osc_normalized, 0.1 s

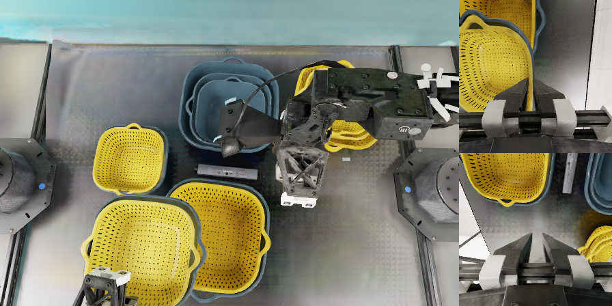R -6 -99 193, -24 2 -97, 97 -7 -24, 14. L -209 141 183, 26 -24 -94, -96 8 -28, 4. Camera -129 12 716, 29 -2 -96, 2 -100 3

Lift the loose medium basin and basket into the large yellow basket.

[0.000, -0.077, 0.021, 0.000, 0.000, 0.000, 0.53, 0.015, -0.078, -0.003, -0.004, 0.001, 0.013, 1.00]
